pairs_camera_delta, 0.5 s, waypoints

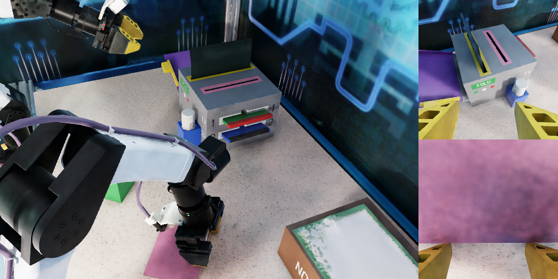R -1 214 722, 23 78 58, 26 -62 74, 65. L -174 -236 841, 89 32 33, 3 67 -74, 49. Camera 658, 3 -74 -67

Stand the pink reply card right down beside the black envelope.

R: position x=+0 y=-3 z=+1 rotation rx=+1.2 ry=+0.5 rz=+0.4 grip=+1 | L: position x=+0 y=+0 z=+0 rotation rx=+0.0 ry=+0.0 rz=+0.1 grip=+1
